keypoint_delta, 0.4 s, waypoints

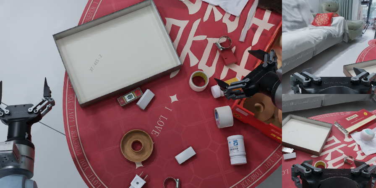R 211 944 333, -43 71 56, 77 -4 64, 104. L -281 974 308, -8 29 95, 100 1 8, 104. Camera 1101, 0 96 27, 100 0 0

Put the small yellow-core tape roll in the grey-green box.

R460508520550532472470532447
